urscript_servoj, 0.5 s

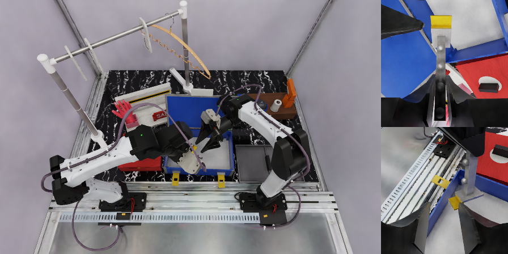R joints 28 96 78 -76 -75 -89, 176 -29 205, -48 84 -27, 88 47 -11, 40. L joints -67 75 78 -64 -9 66, 172 60 234, 34 -38 -86, -67 54 -51, 13. Camera -171 12 947, 50 0 -86, 0 -100 0
servoj([0.4921, 1.6819, 1.3640, -1.3350, -1.3174, -1.5501]) # right
rq_move(135) # right
servoj([-1.1705, 1.3060, 1.3645, -1.1239, -0.1601, 1.1508]) # left
rq_move(215) # left

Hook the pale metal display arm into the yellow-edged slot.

servoj([0.3497, 1.5451, 1.2794, -1.1857, -1.2783, -1.3099]) # right
rq_move(133) # right
servoj([-1.0156, 1.2614, 1.2784, -1.0688, -0.2018, 0.8425]) # left
rq_move(255) # left
